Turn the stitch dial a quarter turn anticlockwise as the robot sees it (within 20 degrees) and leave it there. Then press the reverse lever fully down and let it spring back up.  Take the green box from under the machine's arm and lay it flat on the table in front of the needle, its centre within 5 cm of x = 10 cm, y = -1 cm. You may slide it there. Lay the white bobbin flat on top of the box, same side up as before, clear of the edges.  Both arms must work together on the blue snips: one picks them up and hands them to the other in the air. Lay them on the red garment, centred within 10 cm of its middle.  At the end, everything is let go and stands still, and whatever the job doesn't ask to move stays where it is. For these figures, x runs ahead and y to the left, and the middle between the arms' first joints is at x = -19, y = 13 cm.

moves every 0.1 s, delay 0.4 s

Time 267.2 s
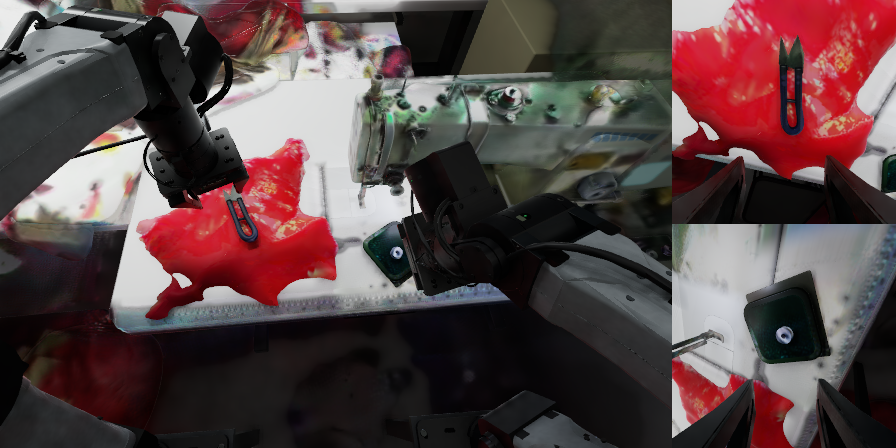C561 R534613305497591541533539414043 L459605320502600509591494542058

R500497502
hold
hold
hold
hold
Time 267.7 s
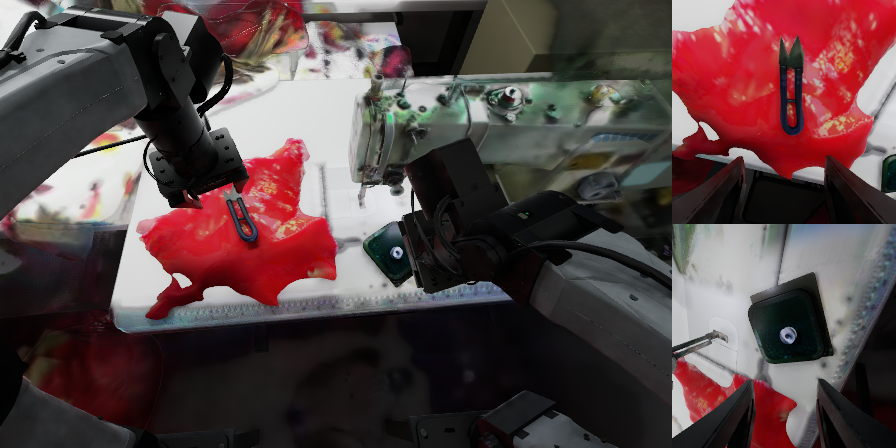C561 R534612306497591542532541414043 L459605320502600509591494542058

hold
hold
hold
hold
hold
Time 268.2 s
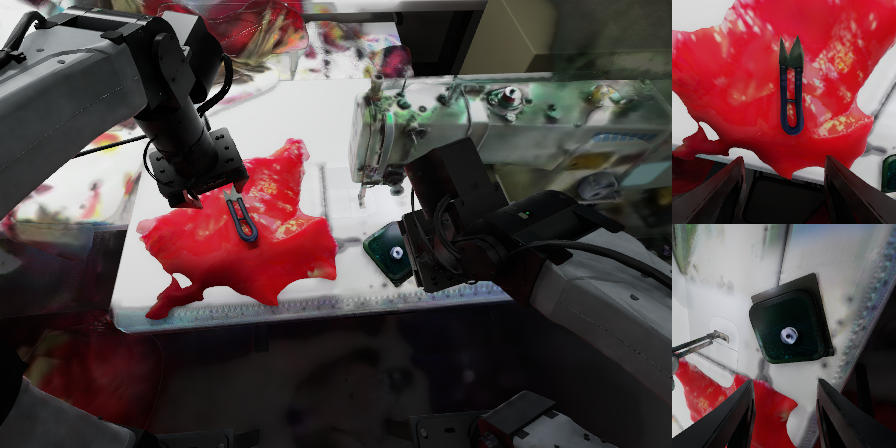C561 R534612306497591542532541414043 L459605320502600509591494542058

hold
hold
hold
hold
